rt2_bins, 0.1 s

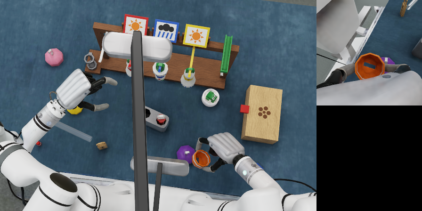R 171 -122 116, -36 62 -69, 91 38 -13, 53, tips -3 86 135, -15 131 153, -14 79 81, -30 80 71, -46 83 61. L 304 174 269, 1 -92 -39, 68 -28 68, 67, tips 3 77 137, 18 138 150, 18 80 81, 34 81 71, 54 79 71. Camera -4 -1 1354, 26 3 -97, 11 -99 0

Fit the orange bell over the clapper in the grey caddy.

0 130 133 132 138 138 125 238 128 128 128 128 128 128 128 128 128 128 128 128 128 128 128 129 119 130 122 126 120 56 128 128 128 128 128 128 128 128 128 128 128 128 128 128 128
